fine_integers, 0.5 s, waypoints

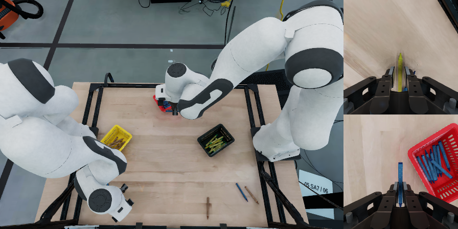R 155 -2 106, 2 2 -100, 100 1 2, 7. L -250 258 25, 10 9 -99, -74 67 -1, 18. Camera -312 4 1016, 44 1 -90, 1 -100 -1
15485,-226,10554,22127,22279,395,718,-24988,25797,2543,-12161,27569,707,1784

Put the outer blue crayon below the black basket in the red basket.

23687,2154,9545,20915,23474,-38,46,-25442,25521,2263,-12210,27733,649,1843
